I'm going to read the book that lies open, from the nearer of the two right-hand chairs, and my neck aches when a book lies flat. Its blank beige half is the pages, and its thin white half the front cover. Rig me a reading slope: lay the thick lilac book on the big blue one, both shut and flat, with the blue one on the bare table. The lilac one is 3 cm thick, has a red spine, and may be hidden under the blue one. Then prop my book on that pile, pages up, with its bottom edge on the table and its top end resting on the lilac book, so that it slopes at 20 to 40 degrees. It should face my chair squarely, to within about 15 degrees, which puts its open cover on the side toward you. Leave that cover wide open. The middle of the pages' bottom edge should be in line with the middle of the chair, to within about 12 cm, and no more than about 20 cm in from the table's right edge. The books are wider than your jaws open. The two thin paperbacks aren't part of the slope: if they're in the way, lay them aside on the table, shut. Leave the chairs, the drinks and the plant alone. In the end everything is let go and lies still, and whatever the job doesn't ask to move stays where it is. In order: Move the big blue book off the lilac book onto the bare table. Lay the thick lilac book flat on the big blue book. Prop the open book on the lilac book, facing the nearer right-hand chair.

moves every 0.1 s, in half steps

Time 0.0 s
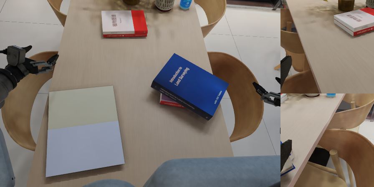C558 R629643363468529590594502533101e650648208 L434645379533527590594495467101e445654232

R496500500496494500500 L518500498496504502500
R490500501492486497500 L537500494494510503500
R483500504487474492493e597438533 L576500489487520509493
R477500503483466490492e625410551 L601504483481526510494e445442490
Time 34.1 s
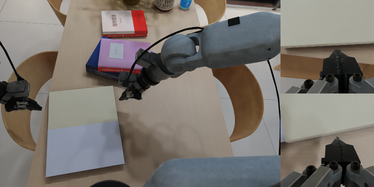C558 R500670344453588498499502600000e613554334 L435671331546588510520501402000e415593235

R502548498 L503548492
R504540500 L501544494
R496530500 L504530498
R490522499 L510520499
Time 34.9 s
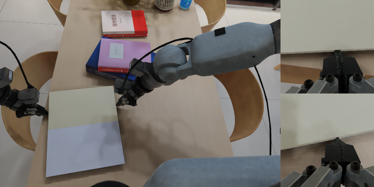C558 R497679343454589498500502600000e610561337 L438679331546588510521500402000e415591236

R499490488 L524496499
R514490484 L537496496
R533492478498500502500 L555494494500504496500
R543492475500502502500 L563494493500506496500e501496494
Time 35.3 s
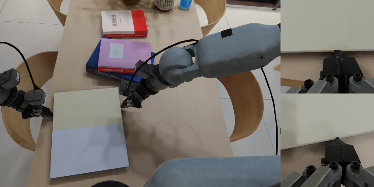C558 R503678341455589499501502600000e615560336 L444680330546589509521500402000e415592235

R550492472 L569494492500506498500
R552494466498500504500 L572494490500506498500
R554494470498502504500 L576494491502506498500
R556494472 L576494491500506496500
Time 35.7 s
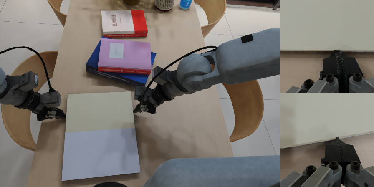C558 R516678336454589500503502600000e626558333 L455680329545589509519500402000e415592234

R556494472500500502500 L578494491500506496500
R555494474e543474475 L576496491500506498500
R557494476500502502500e541472473 L578496491500506498500
R561496481 L582494491498506496500
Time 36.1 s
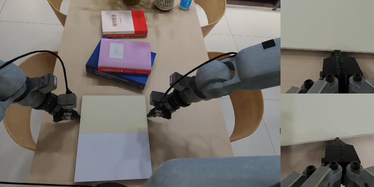C558 R529678333454589500505502600000e636554328 L468679329546589509517501402000e415591236

R554494486 L582494491498506496500
R548492487 L581494493498506498500
R545490491 L581490493498506498500
R543488493499500506500 L582486489498506496500
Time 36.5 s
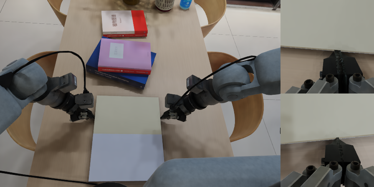C558 R541678332455589500505502600000e646553322 L480679330545589508517500401000e414586242

R541486495501500508500 L580478489498506496500e499492526
R539488494501500510500 L578472491498506496500
R535488494501500512500 L575466497500506496500
R533488494500500514500 L571462496500506496500
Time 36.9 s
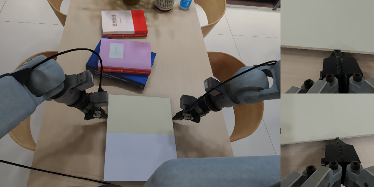C558 R552678332451587502506502600000e658553314 L491676330545589507517500401000e414584248

R529486493500498514500 L569460494500506496500
R527486495500498514500 L567460496502506496500
R525484495500498514500 L565458493502506496500
R523484495500498514500 L565458491500504496500
